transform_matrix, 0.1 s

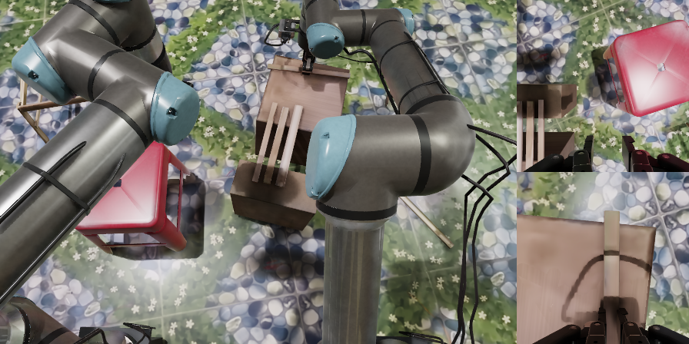R 795 -138 266, 0 0 -100, 99 -13 0, 14. L 503 178 523, 0 1 -100, 22 98 1, 34. Camera 124 -25 1156, 36 2 -93, 3 -100 -1
right matrix: 0.130 0.992 -0.004 0.795 0.992 -0.130 -0.003 -0.138 -0.003 -0.004 -1.000 0.266; gripper: 0.014
left matrix: -0.976 0.217 0.001 0.503 0.217 0.976 0.008 0.178 0.001 0.008 -1.000 0.523; gripper: 0.034

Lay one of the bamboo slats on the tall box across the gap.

right matrix: 0.130 0.992 -0.005 0.795 0.992 -0.130 -0.003 -0.138 -0.003 -0.004 -1.000 0.278; gripper: 0.000
